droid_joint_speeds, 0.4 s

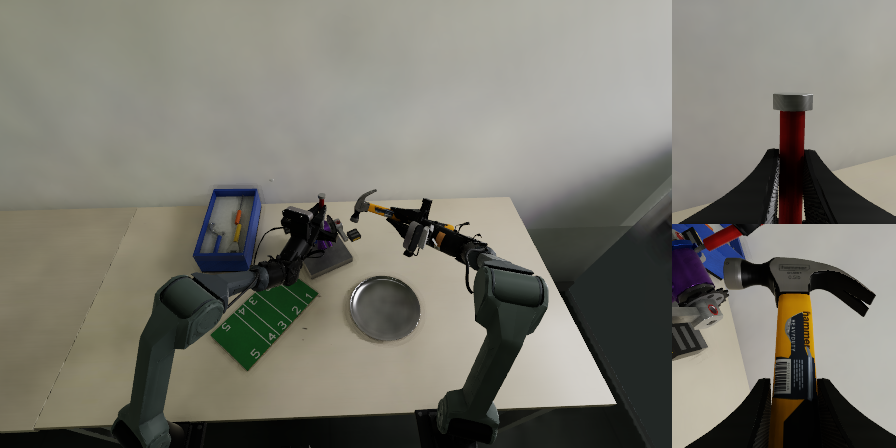R joints -14 114 -63 -76 -62 -12, 481 -232 218, 68 71 -15, 49 -30 82, 25. L joints -38 127 -78 -19 -44 12, 511 -35 220, 91 -42 -1, -42 -91 3, 13. Camera -111 -55 895, 64 -2 -77, -4 -100 0

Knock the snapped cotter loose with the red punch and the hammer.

[0.00, 0.00, -0.01, -0.01, 0.00, 0.00, 1.00, -0.07, 0.41, -0.55, -0.01, -0.19, 0.07, 1.00]
